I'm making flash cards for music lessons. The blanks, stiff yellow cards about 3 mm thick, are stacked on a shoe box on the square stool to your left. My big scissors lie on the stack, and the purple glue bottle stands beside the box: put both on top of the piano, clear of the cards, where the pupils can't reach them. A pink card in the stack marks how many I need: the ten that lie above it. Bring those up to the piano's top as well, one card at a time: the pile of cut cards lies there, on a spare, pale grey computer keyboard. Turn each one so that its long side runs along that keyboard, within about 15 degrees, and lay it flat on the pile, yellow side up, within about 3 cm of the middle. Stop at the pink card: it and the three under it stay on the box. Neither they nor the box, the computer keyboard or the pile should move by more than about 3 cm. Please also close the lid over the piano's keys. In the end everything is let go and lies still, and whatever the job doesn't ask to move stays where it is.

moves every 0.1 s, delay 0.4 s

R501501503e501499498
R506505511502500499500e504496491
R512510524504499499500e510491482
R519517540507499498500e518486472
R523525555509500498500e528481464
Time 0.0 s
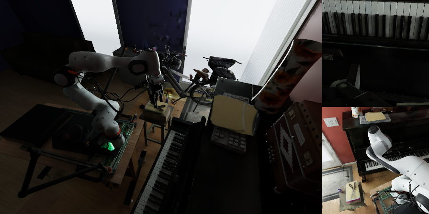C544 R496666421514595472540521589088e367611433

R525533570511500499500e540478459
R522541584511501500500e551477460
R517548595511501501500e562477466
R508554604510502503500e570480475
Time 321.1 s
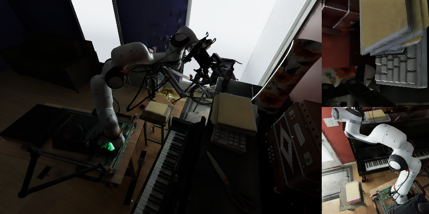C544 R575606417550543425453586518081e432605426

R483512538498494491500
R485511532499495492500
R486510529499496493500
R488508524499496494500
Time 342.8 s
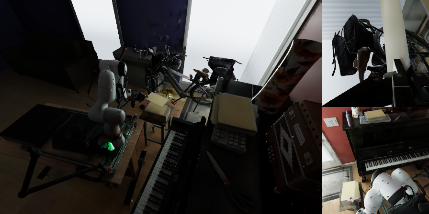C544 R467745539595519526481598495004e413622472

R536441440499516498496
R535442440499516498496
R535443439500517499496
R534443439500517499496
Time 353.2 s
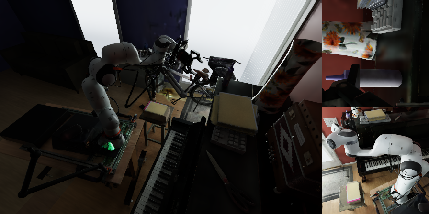C544 R561613449568527432469595507088e419601424

R502513507500498503500e502500502
R508550524499493511500e508502507
R512604548499486523500e518505514
R512595544500487522500e518505514
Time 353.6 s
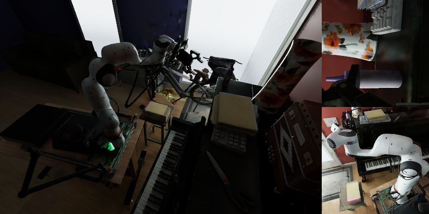C544 R561613448568527432469595507088e419601424

R508636558501482531500e528509519
R505599542502486524500e522507514
R491644555505481534500e530511516
R492606541505486526500e524509511
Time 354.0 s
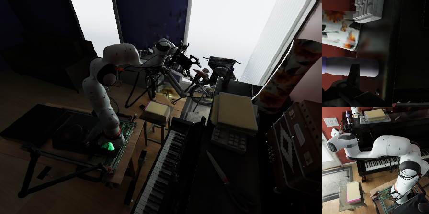C544 R562628455569533435459591503088e420601426

R472652552509481536500e535514513
R479611538508486527500e528511508
R453648548513483536500e538517509
R465604535511488527500e529513505
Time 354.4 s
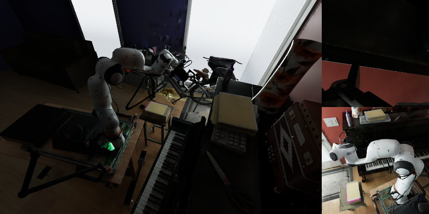C544 R561665469566553446435576496088e427604430

R438631545517487535500e538518505
R455589533514491525500e529514502
R431606541519490531500e536519500
R416606546523491533500e541523496
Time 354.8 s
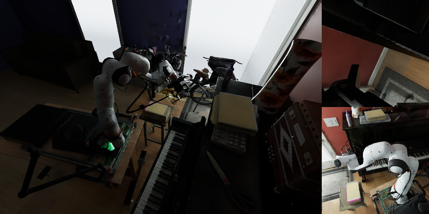C544 R550705482552575459416553489088e435607434

R434579537520494526500e533519495
R435568536521496524500e534520493
R445550534520498521500e529518491
R456535530518500516500e524515491
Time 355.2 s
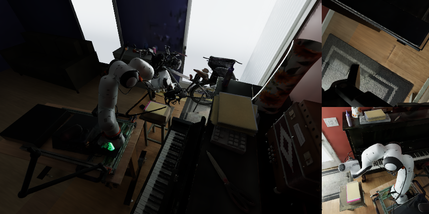C544 R530738492530592474405527485088e444612436

R476519521513500510500e516510492
R493506515509501505500
R503499511507501502500
R506496510506501501500
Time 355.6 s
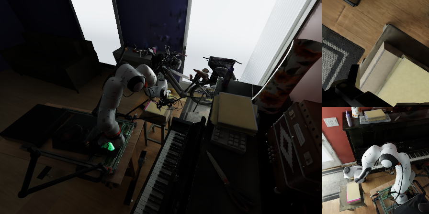C544 R507761501507599490402505483088e452617435

R506496510506501501500
R506496509506501501500
R505497507505501501500
R504499504503500501500
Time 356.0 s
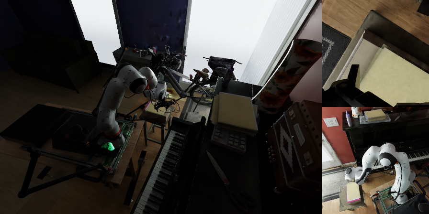C544 R502765503501600495401500483088e455619434

R502500503
R500501502
R500501502
hold
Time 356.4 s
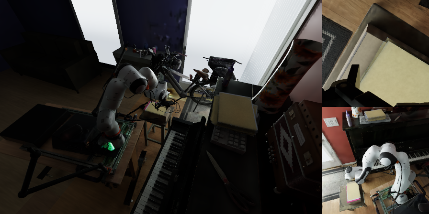C544 R503764504501600499401501484088e455619434

hold
hold
hold
hold
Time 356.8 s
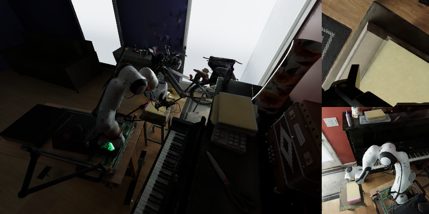C544 R503764505500600500401500483088e456619433

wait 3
R499515499e508508505
R495544496e521523512
R492559495e527531517
R493551497e524527515
R496533500
R502513503
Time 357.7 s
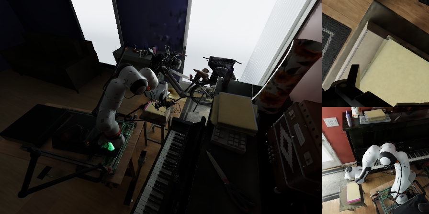C544 R503765505500600500401500483088e457620433

R506502503500501497500
R506498502499501496500
R504498500499500496500
R502499499
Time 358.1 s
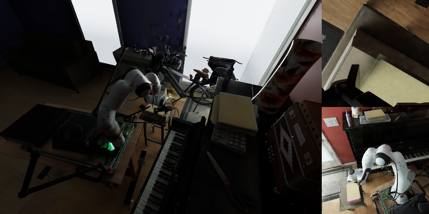C544 R500779503497600500402497482088e463627436

hold
R501498498
R500498498
R500498498
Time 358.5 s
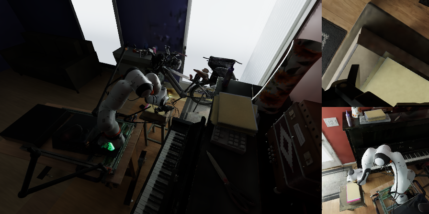C544 R501779504499600500402499482088e464628437

R499498498
R499498498
R498499498
R498499498
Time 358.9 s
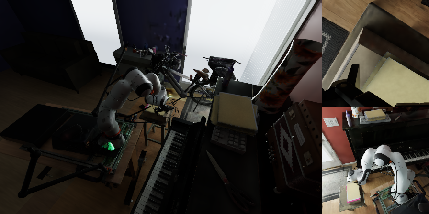C544 R502779504500600500402500483088e464628438

R497500498
R498500499e500499499
R499500499500497501500e500500499
R500500500500494501500e500500499
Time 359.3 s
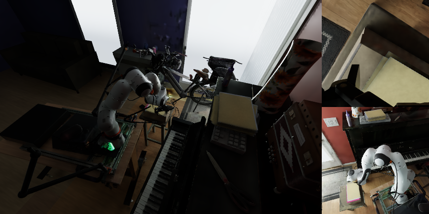C544 R502779504501600500402501483088e463627438

R500500500500489501500e501500499
R500500500500484501500e501500499
R500500500500480501500e501500499
R500500500500476501500e501500499
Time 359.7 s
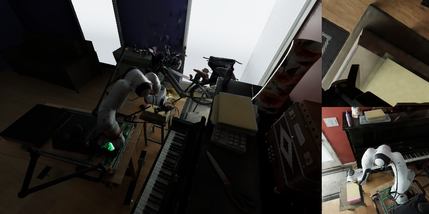C544 R501779504501600500402501482088e463627438

R500500500500473501500e501500499
R500500500500470501500e501500499
R500500500500467501500e501500499
R500500500500465501500e501500499
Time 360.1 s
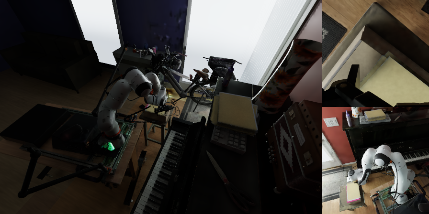C544 R501779504501600500405501468088e463627438

R500500500500464501500e501500499
R500500500500463501500e501500499
R499500500500462501500e501500499
R499500500500462501500e501500499
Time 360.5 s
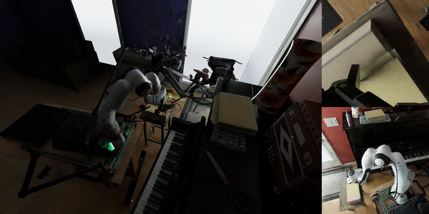C544 R502779504501600500418501442088e463627438

R499500500500462501500e501500499
R500500500500462501500e501500499
R500500501500463501500e501500499
R500500501500464501500e501501499
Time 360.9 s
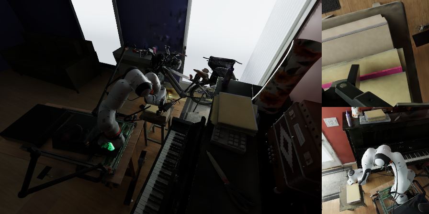C544 R502779504501600500444500417088e463627438

R500500501500466501500e501501499
R499500501500468501500e501501499
R499500501500470501500e501501499
R499500501500473501500e501501499
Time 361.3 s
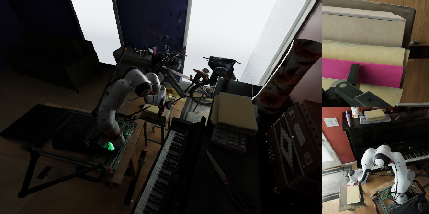C544 R502779504501600500478500402088e463627437

R499500501500476501500e501501499
R499500501500480501500e501501499
R499500501500484501500e501501499
R499500501500488501500e501501499
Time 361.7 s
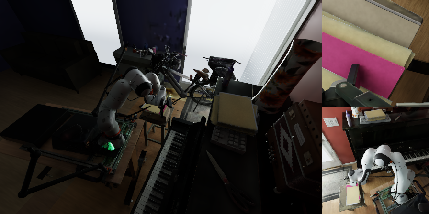C544 R502779504501600500508500400088e463627437

R499500501500492501500e501501499
R499500501500495501500
R499500501500496501500
R499500501500497501500
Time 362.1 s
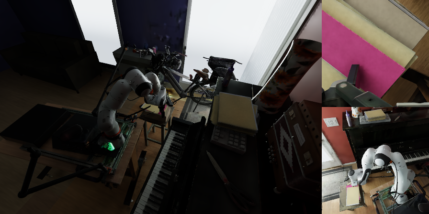C544 R502779504501600500526500403088e463627437

hold
hold
hold
hold
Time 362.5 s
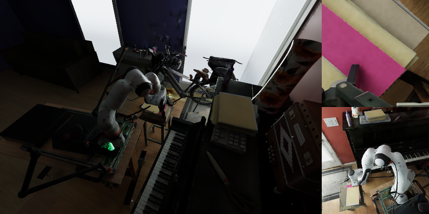C544 R502779504501600500530500405088e463627437

hold
hold
hold
R488486503498507499500
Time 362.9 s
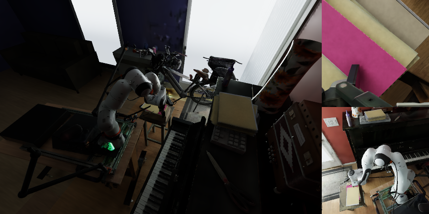C544 R501779504501600500532500405088e463627438

R476471508495514498500
R464470512493520495491
R458473514491524491491
R456480512491525489488
R459486509492526487500
R466490506494526484492
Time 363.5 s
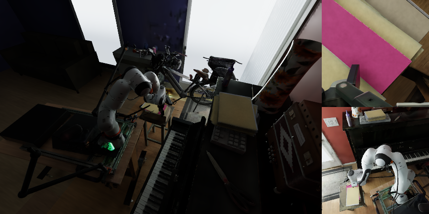C544 R498776506500600499525499403088e461625438

R472492504496525483495
R476494504499525481491
R478495505501524481495
R479495506503524480492
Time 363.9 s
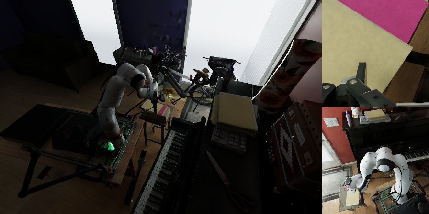C544 R484771511506599490501490401074e450620445

R480495508504523480500
R482494509507522480492
R483493511509521480500
R484491512511520480493
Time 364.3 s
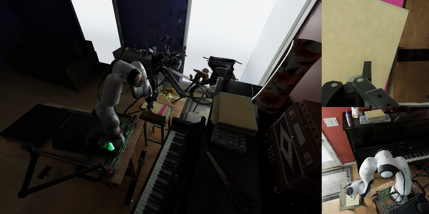C544 R474770514518597484476489404065e442617451

R484490512513520480500
R484489514515519481500
R484488514517518482500
R484488516519517483500
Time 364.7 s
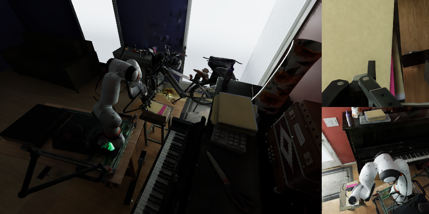C544 R467770517531594484454500411056e436617456

R485489516520517484500
R484490517521516485500
R483490518522515486500
R482491520524514487500
